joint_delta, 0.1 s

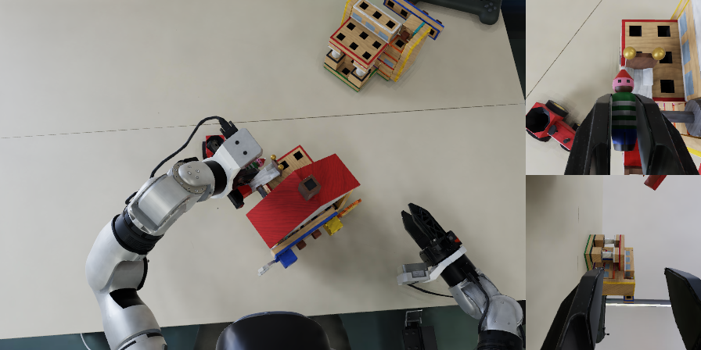R joints 18 -58 -12 14 -48 -50 -29, 255 -258 116, 86 51 -2, 2 1 100, 44. L joints -74 40 -29 -4 -60 83 -14, 343 10 161, 37 -58 -73, -85 -53 -1, 15. Camera 69 12 950, 31 -2 -95, -8 -100 0

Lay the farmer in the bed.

L486512494500419481556485
